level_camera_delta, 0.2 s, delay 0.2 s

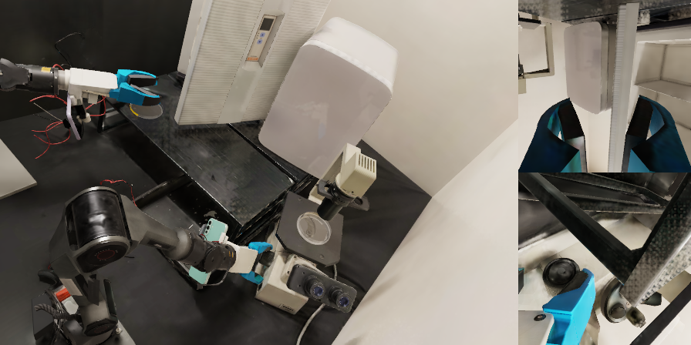R 295 803 492, 67 62 41, 22 -69 69, 66. L -87 533 747, 94 4 35, -35 2 94, 69. Camera 702, 23 68 70, 94 -33 0

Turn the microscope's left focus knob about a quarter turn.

R503484506534492494495 L499505501502499502501
